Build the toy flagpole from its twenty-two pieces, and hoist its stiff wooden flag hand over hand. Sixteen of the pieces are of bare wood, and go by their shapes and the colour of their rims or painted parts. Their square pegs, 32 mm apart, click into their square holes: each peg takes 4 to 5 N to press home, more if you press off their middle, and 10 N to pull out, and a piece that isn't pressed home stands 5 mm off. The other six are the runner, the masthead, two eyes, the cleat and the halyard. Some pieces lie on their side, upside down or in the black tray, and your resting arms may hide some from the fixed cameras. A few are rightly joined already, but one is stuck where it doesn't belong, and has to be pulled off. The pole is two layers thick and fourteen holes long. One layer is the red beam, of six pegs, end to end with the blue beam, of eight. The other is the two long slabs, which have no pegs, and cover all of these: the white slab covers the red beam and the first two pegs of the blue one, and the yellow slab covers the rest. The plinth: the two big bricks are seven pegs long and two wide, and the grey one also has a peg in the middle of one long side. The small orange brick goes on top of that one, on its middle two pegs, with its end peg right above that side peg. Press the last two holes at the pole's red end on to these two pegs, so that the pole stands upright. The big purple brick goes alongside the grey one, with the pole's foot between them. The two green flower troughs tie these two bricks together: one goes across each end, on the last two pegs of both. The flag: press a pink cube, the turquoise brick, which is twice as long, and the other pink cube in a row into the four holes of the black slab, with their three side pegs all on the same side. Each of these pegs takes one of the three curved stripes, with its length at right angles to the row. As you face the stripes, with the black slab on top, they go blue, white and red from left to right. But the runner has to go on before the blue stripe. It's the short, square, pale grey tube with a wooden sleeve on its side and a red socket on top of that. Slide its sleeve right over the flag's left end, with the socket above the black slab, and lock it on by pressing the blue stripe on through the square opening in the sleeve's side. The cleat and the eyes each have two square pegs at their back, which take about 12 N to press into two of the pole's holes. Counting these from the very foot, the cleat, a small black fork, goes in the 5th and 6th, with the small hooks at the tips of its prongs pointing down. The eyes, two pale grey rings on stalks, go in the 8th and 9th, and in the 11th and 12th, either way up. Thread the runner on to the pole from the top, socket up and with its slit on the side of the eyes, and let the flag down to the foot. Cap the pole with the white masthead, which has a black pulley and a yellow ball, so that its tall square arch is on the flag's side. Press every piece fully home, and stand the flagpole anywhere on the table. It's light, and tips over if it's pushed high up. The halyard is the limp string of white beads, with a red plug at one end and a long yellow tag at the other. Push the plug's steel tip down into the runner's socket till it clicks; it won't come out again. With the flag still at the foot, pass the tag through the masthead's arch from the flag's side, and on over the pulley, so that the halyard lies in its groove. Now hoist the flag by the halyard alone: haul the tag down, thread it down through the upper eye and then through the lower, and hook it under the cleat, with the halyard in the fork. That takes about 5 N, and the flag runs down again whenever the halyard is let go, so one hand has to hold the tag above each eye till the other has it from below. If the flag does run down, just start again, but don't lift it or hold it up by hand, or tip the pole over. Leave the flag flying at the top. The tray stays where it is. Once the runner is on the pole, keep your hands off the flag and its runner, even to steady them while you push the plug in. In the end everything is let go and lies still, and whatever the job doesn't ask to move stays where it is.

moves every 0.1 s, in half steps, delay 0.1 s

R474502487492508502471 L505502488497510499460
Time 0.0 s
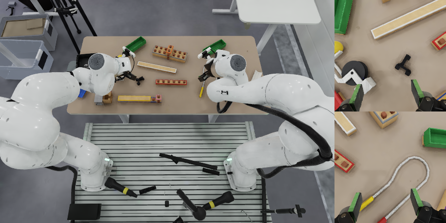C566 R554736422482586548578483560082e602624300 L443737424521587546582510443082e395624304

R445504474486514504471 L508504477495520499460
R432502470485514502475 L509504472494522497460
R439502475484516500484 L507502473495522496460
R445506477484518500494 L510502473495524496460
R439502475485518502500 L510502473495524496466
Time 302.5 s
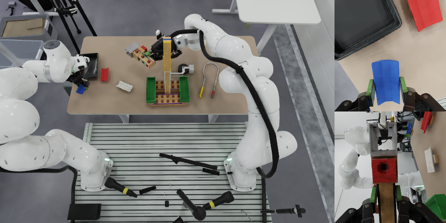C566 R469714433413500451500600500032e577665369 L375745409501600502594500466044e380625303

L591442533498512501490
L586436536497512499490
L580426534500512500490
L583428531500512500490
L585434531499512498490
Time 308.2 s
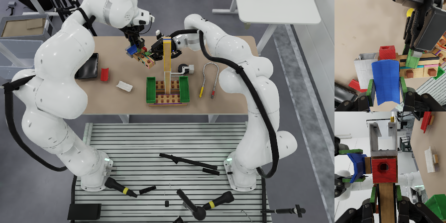C566 R469714433413500451500600500032e577665369 L458703440502600500569499428044e410629329

L505502497
L505502501
L505502504
L500504504
L496502505
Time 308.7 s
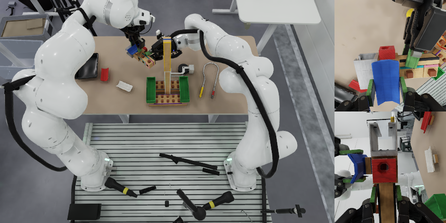C566 R470714433413500451500600500032e577665369 L458703440502600500569499428044e410629329

L497502502
L499504498
L499510498
L499516498
L500518500
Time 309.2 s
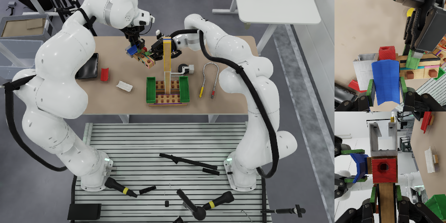C566 R469714433413500451500600500032e577665369 L458705440502600500569499428044e410629330

L500520500
R500494500 L500522500
R500496500 L500522500
R499494498 L499518498
R497492499 L499516498
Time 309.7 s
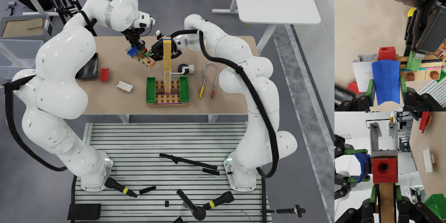C566 R469715433413501451501600500032e577665369 L458707440502600500569499428044e410629329

R497490499 L499514498
R498488501 L500500500
R498488501 L498488501
R499490498 L499492498
R499500498 L499500498
R500504500 L500506500
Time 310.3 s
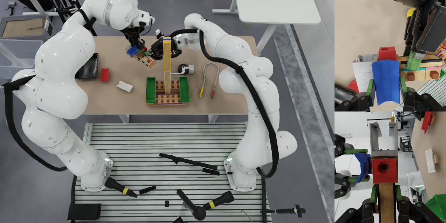C566 R469713433413500450500600500032e577665369 L458705440502600500569499428044e410629329

L500504500
L501504502
L500504500
L500504500
L500504500
L500504500
L500504500
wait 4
L500502500500500500516
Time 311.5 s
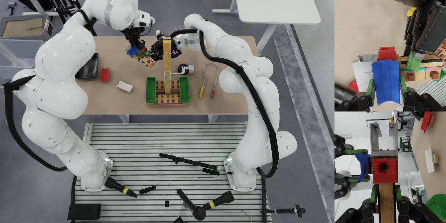C566 R469714433413500451500600500032e577665369 L458706440502600500569499428044e410629329

L500502500500500500516
L500502500500500500516
L499498503502500499512
R500504496 L500494504
R500504496
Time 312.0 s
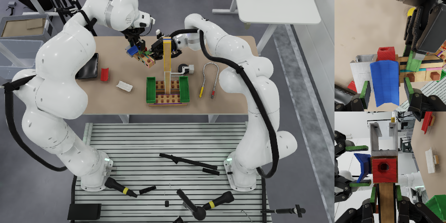C566 R469713434413500451500600500032e577665369 L458706440502600500569499428060e410629329

hold
hold
hold
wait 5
L500464500
L499428498
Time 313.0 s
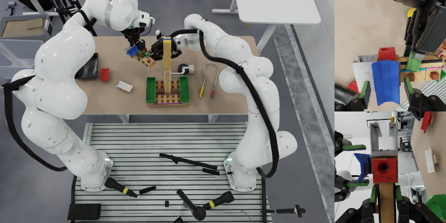C566 R469714433413500451500600500032e577665369 L458705440502600501569499428060e409629328

L492426470499498503500
L487454445499496503500
L489480442500496500500
L471502459504488500500
L452528470507480500500
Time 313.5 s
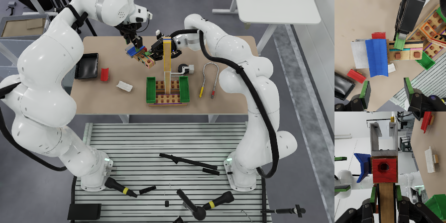C566 R469714433413500451500600500032e577665369 L455692430501600502572500431060e403626321

L449544472509478499500
L448542479508478498500
L447540489506478499500
L448546493506480499500
L451548496508480498500
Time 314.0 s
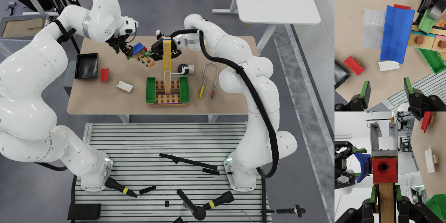C566 R469714433413500451500600500032e577665369 L441702425501600508585504447060e392624311

L450546494508478498500
L448546498508478498500
L451548503508480498500
L452548505508480498500
L452548505506480499500
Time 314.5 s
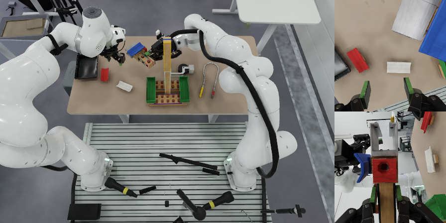C566 R469714433413500451500600500032e577665369 L428715425501599515594505465060e387624305

L452548509506480499500
L453548511507480496500
L452550514507482496500
L453552515507482496500
L455552519508480498500
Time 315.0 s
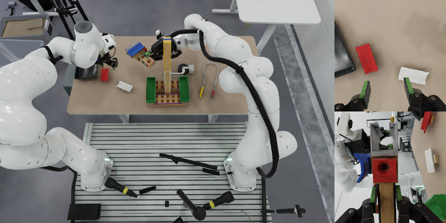C566 R469714433413500451500600500032e577665369 L415727427500598521598503483060e386624305

L457548518506482499500
L474530511503490498500
L479520512503492498500
L480520509503490498500
L476526510502490499500
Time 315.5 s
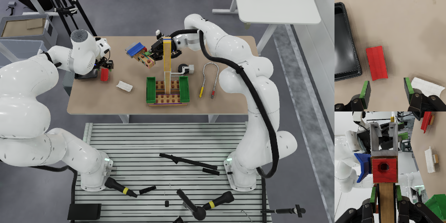C566 R469714433413500451500600500032e577665369 L407736430499597525600502495060e387624308

L482522508502494499500
L487514510502494499500
L490512506
L490512506502496499500
L490512506501496497500
